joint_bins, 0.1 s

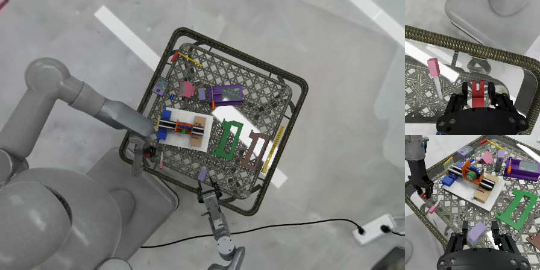R joints 53 89 -79 -107 60 -2 38, 388 -233 184, 39 77 -51, 90 -44 2, 37. L joints -92 16 128 -94 -26 6 -50, 296 24 20, -23 -16 -96, -58 81 0, 32. Camera 414 -191 1491, 7 7 -99, 71 -70 0

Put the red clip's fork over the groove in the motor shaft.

128 128 128 128 128 128 128 132 129 127 128 129 128 128 129 120
